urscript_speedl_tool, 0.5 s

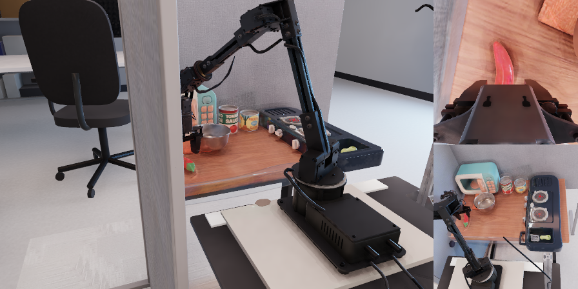R -76 318 734, 0 100 -2, 79 2 61, 41. Camera 366, 0 38 92, 100 0 0

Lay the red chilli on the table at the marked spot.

speedl(in_tool([0.001, -0.001, 0.058, 0.00, 0.00, 0.00]), a=5)
rq_move(47)
